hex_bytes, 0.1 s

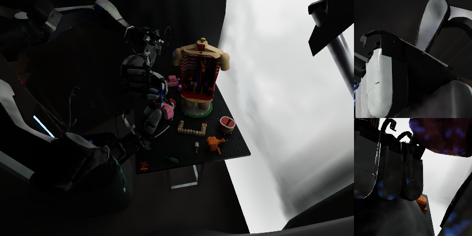R -47 420 398, 73 -56 -40, -60 -24 -76, 41, tips 50 112 75, 54 47 80, 28 80 14, 41 79 -2, 54 79 -14. L -57 355 398, 50 61 -61, -63 -23 -74, 17, tips 39 -95 72, 39 -51 74, 23 -73 15, 37 -72 0, 52 -72 -12. Camera 630, -1 76 65, 100 2 0

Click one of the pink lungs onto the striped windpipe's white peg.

800800800800800800BDA8008008008008008008008008008008008008008008007FB7F37FE7FE84781DFFF800800800800800800800800800800800800800800800
